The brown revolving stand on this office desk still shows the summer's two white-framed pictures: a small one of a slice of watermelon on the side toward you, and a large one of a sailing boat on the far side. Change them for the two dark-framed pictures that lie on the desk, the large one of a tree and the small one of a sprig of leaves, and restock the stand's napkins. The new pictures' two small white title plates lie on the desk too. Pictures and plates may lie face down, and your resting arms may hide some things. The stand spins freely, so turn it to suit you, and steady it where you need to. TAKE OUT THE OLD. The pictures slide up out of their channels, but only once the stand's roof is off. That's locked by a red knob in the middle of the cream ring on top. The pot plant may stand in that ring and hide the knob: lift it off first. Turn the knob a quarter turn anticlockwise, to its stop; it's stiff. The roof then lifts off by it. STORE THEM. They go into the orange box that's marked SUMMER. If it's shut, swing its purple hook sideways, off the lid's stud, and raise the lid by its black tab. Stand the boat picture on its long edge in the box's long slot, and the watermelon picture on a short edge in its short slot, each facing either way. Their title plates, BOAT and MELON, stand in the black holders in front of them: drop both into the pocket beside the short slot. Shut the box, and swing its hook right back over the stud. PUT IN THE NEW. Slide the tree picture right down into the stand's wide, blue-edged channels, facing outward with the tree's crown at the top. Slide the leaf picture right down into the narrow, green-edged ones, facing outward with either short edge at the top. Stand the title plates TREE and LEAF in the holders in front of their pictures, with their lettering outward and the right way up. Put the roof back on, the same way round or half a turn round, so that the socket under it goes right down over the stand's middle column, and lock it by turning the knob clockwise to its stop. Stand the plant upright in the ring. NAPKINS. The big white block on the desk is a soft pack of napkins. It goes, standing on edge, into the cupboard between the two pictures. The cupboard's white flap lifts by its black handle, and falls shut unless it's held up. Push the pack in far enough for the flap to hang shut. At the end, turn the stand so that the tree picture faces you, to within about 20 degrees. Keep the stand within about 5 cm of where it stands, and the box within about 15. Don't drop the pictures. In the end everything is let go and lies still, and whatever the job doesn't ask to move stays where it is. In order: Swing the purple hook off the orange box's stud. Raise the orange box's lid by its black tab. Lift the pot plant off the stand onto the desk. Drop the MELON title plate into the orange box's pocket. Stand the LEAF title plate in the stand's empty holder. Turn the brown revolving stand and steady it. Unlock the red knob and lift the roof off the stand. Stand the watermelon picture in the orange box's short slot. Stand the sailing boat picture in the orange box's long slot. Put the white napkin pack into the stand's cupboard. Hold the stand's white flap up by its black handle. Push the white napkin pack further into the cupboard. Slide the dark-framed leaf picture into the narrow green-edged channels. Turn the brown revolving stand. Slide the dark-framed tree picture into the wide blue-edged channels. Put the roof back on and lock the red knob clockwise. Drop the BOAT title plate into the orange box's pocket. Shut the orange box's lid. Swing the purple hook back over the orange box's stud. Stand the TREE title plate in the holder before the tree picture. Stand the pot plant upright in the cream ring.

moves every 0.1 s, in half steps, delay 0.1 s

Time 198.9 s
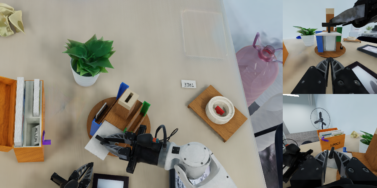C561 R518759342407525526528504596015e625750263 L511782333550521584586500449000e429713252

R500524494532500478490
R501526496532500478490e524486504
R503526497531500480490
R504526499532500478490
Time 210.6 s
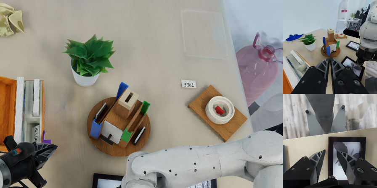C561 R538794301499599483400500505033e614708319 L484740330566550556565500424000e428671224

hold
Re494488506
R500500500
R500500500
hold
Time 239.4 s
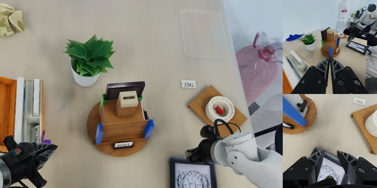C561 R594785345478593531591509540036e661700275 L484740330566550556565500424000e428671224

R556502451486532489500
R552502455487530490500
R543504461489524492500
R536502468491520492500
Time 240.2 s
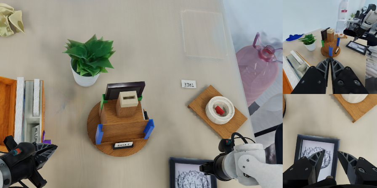C561 R608786332495598521599503510036e663694269 L484740330566550556565500424000e428671224

R515500487496508496500
R510498490499508499500
R510500493499506499500
R511500491497506497500
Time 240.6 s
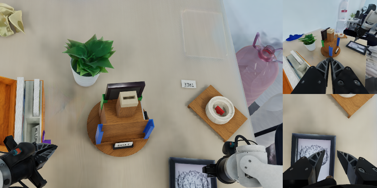C561 R611787329498598519600501503036e664692268 L484740330566550556565500424000e428671224

R510500493
R507500493499504499500
R506500494
hold
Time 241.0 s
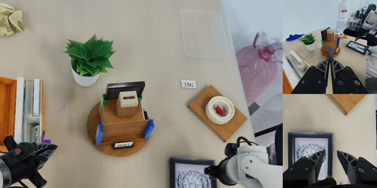C561 R613787328500598518600500500036e664692268 L484740330566550556565500424000e428671224

hold
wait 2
R500504500
R501508499
R501512499
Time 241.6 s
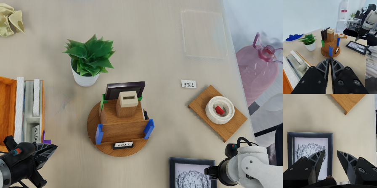C561 R613787328500598518600500500036e664692268 L484740330566550556565500424000e428671224

R499512499
R497512500500502500500
R497512500
R497512500
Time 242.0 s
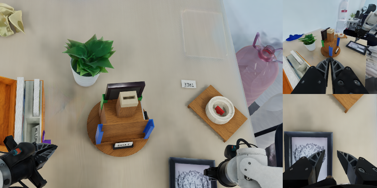C561 R613789327501598518600500499036e664692268 L484740330566550556565500424000e428671224

R496512499
R496512499
R497514500
R497512500
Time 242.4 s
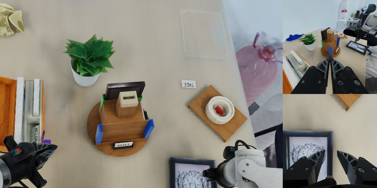C561 R613792327501598518600499498036e663693268 L484740330566550556565500424000e428671224

R497508500
R497504500
R499504501
R499504501
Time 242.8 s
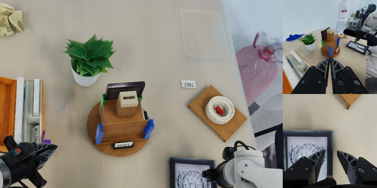C561 R613793327501598517600499498036e663694269 L484740330566550556565500424000e428671224

R497506500
R497506500
R497504500
hold
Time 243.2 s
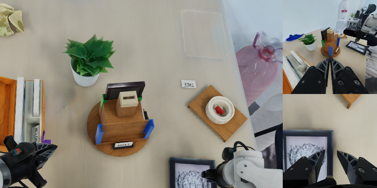C561 R613794327501598517600499498036e663695269 L484740330566550556565500424000e428671224

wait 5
R499504501
R499504501
R500506500
R500500500
hold
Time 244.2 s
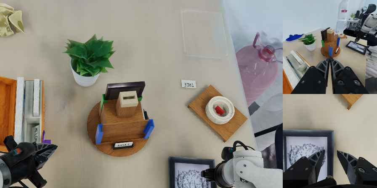C561 R613794328501598518600500499036e663695269 L484740330566550556565500424000e428671224

R500498500
R500496500
hold
hold
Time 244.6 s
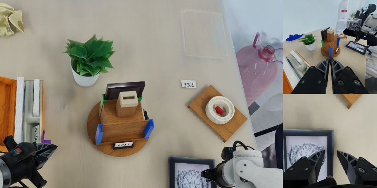C561 R613794327501598517600500498036e663695269 L484740330566550556565500424000e428671224

R500498503503500500463
R500498503503500500463
R501498499500500500477
R503498500500500500482
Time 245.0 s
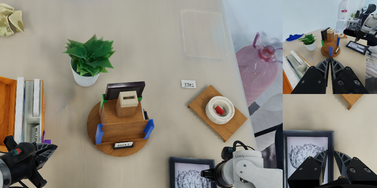C561 R612794328500598518600500499018e663695269 L484740330566550556565500424000e428671224

R501500501500500500482
R501500501500500500482
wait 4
R499468504503500500490
R496436507
R482416538521500501490
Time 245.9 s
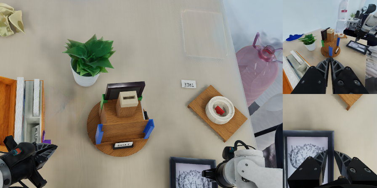C561 R612790327500598518600500498018e663693268 L484740330566550556565500424000e428671224

R470414563535500504490
R462414569538498504490
R462416571538498504490
R459416571540500505490
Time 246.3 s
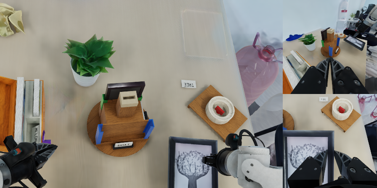C561 R608775337499593536600502499018e664689267 L484740330566550556565500424000e428671224

R459416569540500505490
R470450540523498502490
R485482513507498501490
R494498500
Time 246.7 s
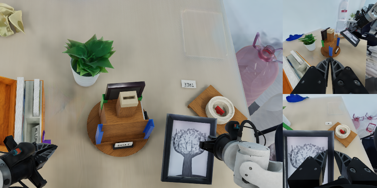C561 R602761350498582557600504499018e664690268 L484740330566550556565500424000e428671224

R494498500
hold
hold
hold
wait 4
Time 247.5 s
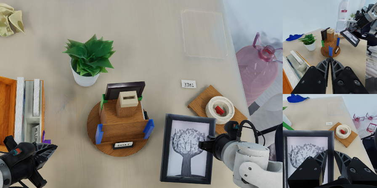C561 R601761350497582558600504499018e664690268 L484740330566550556565500424000e428671224

R500498503e500500500
R497496511506498500490e500504503
R490494521514498500490e499508504
R484492529520498500490e497512509
R472488532524494501490e496516510
